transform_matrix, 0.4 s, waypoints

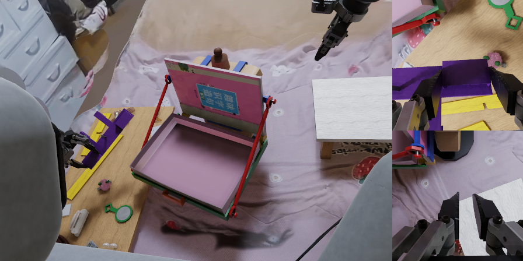R 638 -270 380, 15 36 -92, 94 -35 2, 18. L 430 365 210, 23 -24 -94, -76 56 -33, 50. Camera 1 -193 860, 61 29 -74, 19 -96 -22
right matrix: 0.317 0.936 0.154 0.638 0.865 -0.352 0.359 -0.270 0.390 0.019 -0.921 0.380; gripper: 0.018
left matrix: -0.605 -0.763 0.227 0.430 -0.794 0.557 -0.244 0.365 0.060 -0.328 -0.943 0.210; gripper: 0.050

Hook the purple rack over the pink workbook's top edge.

right matrix: 0.320 0.936 0.149 0.639 0.868 -0.352 0.350 -0.278 0.380 0.017 -0.925 0.379; gripper: 0.019
left matrix: -0.762 -0.551 0.339 0.463 -0.629 0.754 -0.187 0.346 -0.152 -0.356 -0.922 0.247; gripper: 0.010
